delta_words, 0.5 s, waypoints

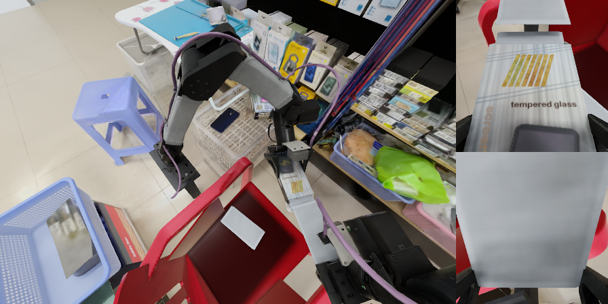R 251 473 -63, 1 100 -2, 97 0 25, 75. L 194 487 193, 17 53 -83, -98 -3 -21, 80. Camera 1044, 0 88 47, 100 0 0

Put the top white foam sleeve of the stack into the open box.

R down 12 away 6 tipaway 1 cw 1 close 5 L tipaway 0 close 4
